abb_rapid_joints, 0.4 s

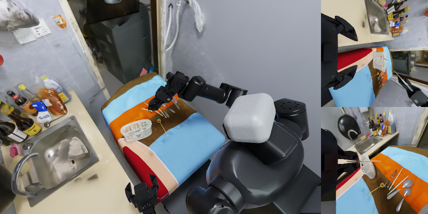R joints -53 -18 46 -99 -150 -9 -78, 517 83 252, 23 59 -78, -61 -53 -58, 5. L joints 57 7 50 -162 28 50 -33, 263 338 179, 77 -21 -60, -27 -96 -1, 92. Camera 84 341 1032, 44 -34 -83, -61 -79 0
T_ROB_R: MoveAbsJ [-53.3,-18.2,46.0,-99.2,-150.2,-9.5,-78.3], vmax, fine, tool0;
T_ROB_R: g_MoveTo 4.7;
T_ROB_L: MoveAbsJ [57.3,7.3,49.7,-161.8,27.8,49.8,-32.7], vmax, fine, tool0;
T_ROB_L: g_MoveTo 92.4;

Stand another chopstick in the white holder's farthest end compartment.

T_ROB_R: MoveAbsJ [-54.1,-8.3,42.3,-97.9,-160.0,-34.2,-74.8], vmax, fine, tool0;
T_ROB_R: g_MoveTo 0.0;
